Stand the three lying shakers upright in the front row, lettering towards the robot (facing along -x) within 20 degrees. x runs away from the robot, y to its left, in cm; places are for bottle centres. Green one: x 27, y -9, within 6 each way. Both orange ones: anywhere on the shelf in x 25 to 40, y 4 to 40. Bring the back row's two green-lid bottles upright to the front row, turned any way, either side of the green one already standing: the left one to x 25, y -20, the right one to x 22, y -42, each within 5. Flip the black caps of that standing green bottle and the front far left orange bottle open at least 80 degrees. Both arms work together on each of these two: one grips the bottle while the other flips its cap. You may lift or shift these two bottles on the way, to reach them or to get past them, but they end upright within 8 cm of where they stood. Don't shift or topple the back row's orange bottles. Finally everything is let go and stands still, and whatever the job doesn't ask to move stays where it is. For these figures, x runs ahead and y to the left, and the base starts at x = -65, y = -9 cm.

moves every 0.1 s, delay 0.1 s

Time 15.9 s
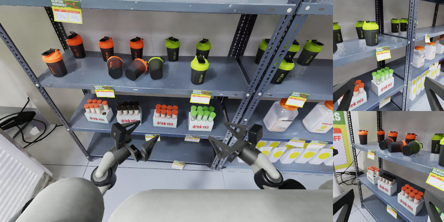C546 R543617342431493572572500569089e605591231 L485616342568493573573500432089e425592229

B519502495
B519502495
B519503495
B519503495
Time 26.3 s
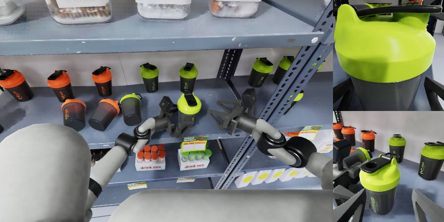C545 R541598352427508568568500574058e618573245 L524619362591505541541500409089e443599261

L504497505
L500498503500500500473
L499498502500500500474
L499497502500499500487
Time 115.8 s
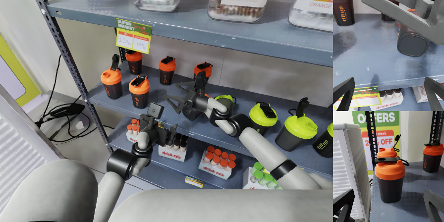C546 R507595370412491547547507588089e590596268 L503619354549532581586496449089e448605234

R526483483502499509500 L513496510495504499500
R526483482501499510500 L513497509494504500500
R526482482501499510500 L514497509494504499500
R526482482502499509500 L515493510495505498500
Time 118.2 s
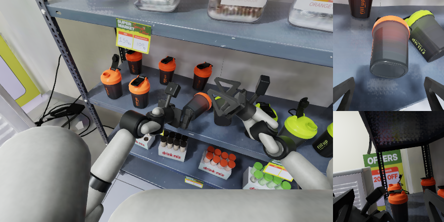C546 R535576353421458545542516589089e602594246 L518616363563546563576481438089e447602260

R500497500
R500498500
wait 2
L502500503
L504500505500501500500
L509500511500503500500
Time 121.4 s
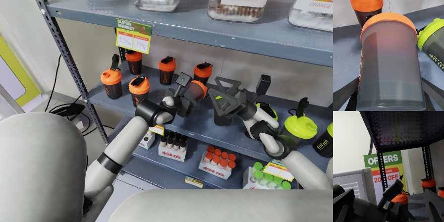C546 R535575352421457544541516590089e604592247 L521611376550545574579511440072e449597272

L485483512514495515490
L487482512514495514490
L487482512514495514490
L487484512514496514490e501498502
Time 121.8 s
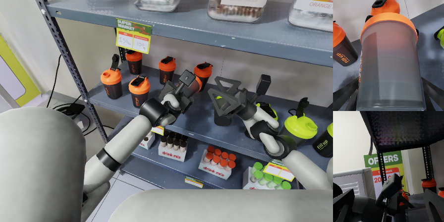C546 R535575353421457544541516590089e604592247 L516605380536539585578537449072e447595274

L485485512514495515490e503501500
L488487510513495514490
R499498502498499500500 L491488508512495513490
R498498505497498500500 L488486510513495514490
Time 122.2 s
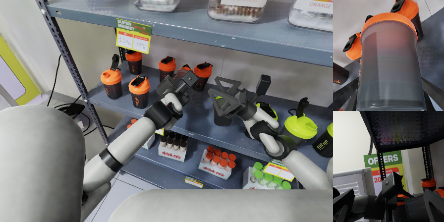C546 R535575353421457544541517590089e605591248 L511602383523530593570560463072e448594275

R494498511492496499500 L486482512514495515490e505501500
R492498515488495499500e510485518 L486484510514495515490e507505497
R490495519486494498500 L490488507512495513490
R489496522484493498500 L489488507512495514490
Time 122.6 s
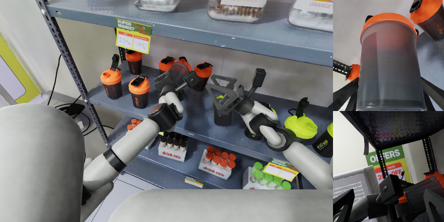C546 R532575359418465545536531588089e607587255 L506596387511516598557580481072e449594276

R489495523484493498500 L490484508513496514490
R489495523484493499500 L487480509514495515490e506503499
R489496524484493500500 L487482508514495515490e509507496
R488497524484493501500 L490488506512495513490
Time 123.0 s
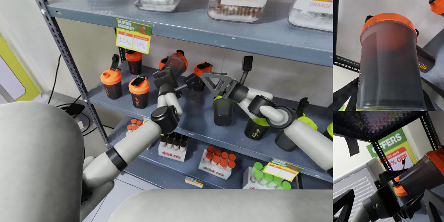C546 R528576368413479544528552581089e608581266 L502590390504498600538592500072e449593277

R488498524485493503500 L490488505512495514490
R488498524485493504500 L489484506513495515490
R487500522484493504500 L491481506512495513490e508504499
R487499522484493504500 L490484505511495512490e511508495
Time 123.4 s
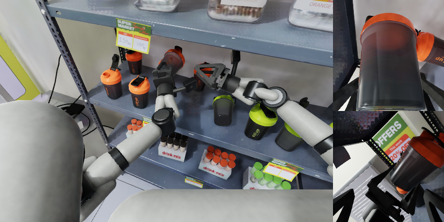C546 R524578378410486540519572567089e603577278 L498586392499482598518597518072e451594278

R486500522484493505500 L495493503506497507490
R487501521485494505500 L497497501503499504490
R489497511491496503500 L498495500503499502490e508507494
R490496509492497503500 L499496500e510510491
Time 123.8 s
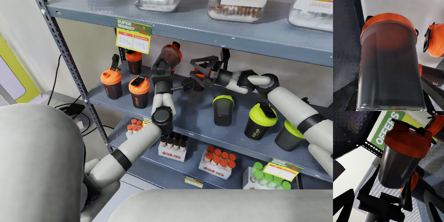C546 R521581386408490537511585551089e596574289 L497583393498475597509596525072e454596277

R490500510490496503500
R490502511490497503500 L500498499
R491498505495497503500 L499495500
R492497504496497502500 L499495501e509507493
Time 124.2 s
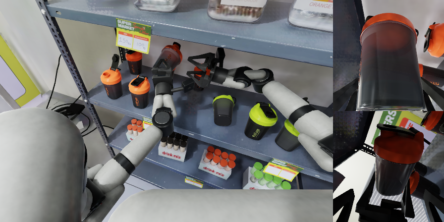C546 R519582390407491535507591541089e592571294 L497585392497476597510597524072e456598275

R493499504494498502500 L499497501e511509491
R493499504494498503500
R492499504495497502500 L502502499
R494498503496498502500
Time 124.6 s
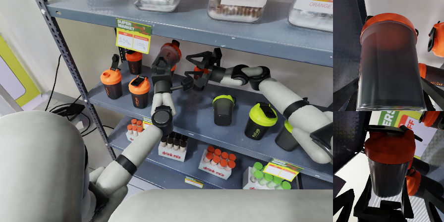C546 R518584392406493534505594532089e588569297 L496583393497475597510596525072e458600273

R493495503497498502500 Le510507492
R494498503497498502500 Le511508491
R496497502
R496495499
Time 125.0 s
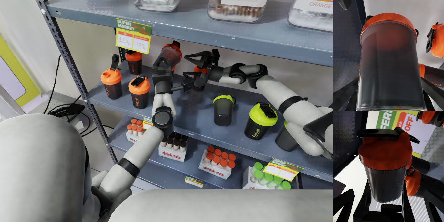C546 R517584394406493533503596528089e586568300 L497584393497476597510596524072e460601272

R497496499
R497496499
R497496498 L500498500
R497497498
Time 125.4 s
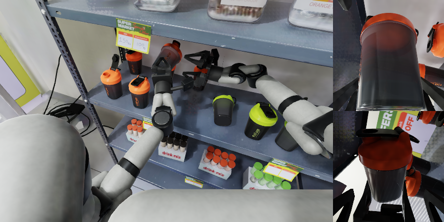C546 R516584394406493533503596528089e585568300 L497583393497475597510596525072e460602272

R498498499
hold
hold
hold
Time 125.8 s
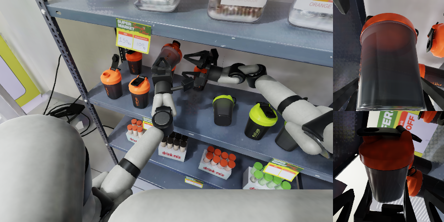C546 R516584393406492533502596529089e584568300 L497584393497475597510596525072e461602272

hold
R497499501
R494498503500500501500
R484495506501500503500
R478493510502501504500
R472491512502500503500 Le507504495
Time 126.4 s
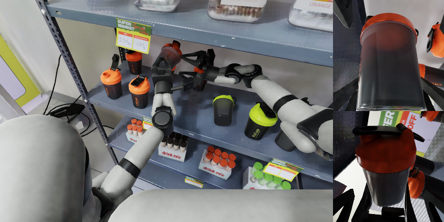C546 R510584395406490532499596529089e581567302 L497584393497475597510596525072e461602271

R471490512502500502500 Le508505494
R475489511
R479491509
R489494507
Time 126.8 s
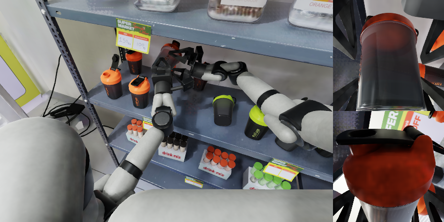C546 R500582398406488531498595530089e573566306 L496584393497475597510596525072e463603270

R494495505
R499496504501501501474 Le507503495
R501497503500501501474 Le506503496
R502497502500501500484
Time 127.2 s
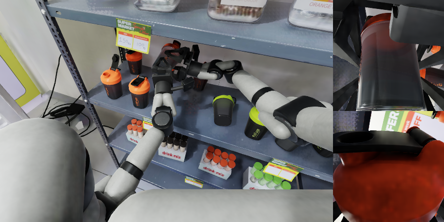C546 R498581399406487531497595530078e571564307 L497584393498475597509596525072e463603270

R502497502500501500485
R502498503500501500485
R502498503 L500498500500500500519
R502497502 L499499500500500499519
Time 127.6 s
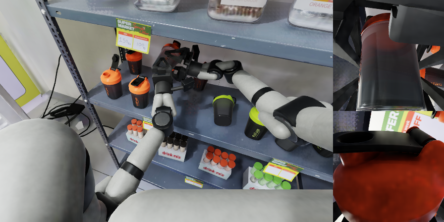C546 R498581399406487531497595530078e571564307 L497583393497475597510596525076e464604270

R501497502 L499499500500500500513
R500498501
R501498501 L500502500
R501498501
